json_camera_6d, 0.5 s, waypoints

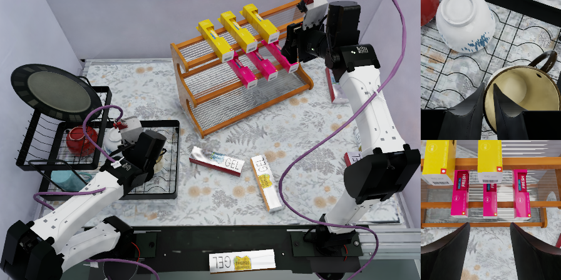R 227 -261 847, -41 -47 78, 89 -40 22, 52. L -224 45 933, -33 -35 88, 92 -32 22, 11. Camera 941, -2 -50 -86
{"right": {"position": [0.227, -0.261, 0.847], "rotation": [-0.208, -0.787, -0.581, 0.888, -0.401, 0.225], "gripper": 0.052}, "left": {"position": [-0.224, 0.045, 0.933], "rotation": [-0.200, -0.880, -0.431, 0.924, -0.316, 0.217], "gripper": 0.011}}

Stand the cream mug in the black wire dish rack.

{"right": {"position": [0.227, -0.261, 0.847], "rotation": [-0.207, -0.788, -0.580, 0.889, -0.400, 0.225], "gripper": 0.052}, "left": {"position": [-0.224, 0.050, 0.946], "rotation": [-0.204, -0.870, -0.449, 0.918, -0.329, 0.221], "gripper": 0.000}}
